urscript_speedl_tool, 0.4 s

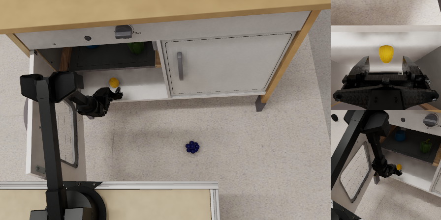R -272 809 421, -3 67 74, -100 -2 -3, 56. Camera 1020, -9 92 39, 100 10 0

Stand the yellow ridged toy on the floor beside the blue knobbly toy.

speedl(in_tool([-0.002, -0.002, 0.003, 0.00, 0.01, 0.00]), a=5)
rq_move(0)
